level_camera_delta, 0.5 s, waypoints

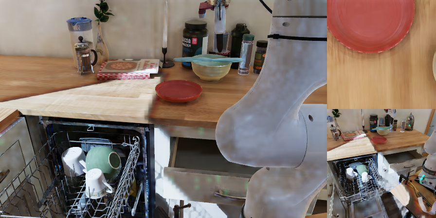R 216 258 1021, 13 98 13, 15 -15 98, 47. Camera 459, 0 46 89, 100 0 0

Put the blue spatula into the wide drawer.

R511485641502503509508
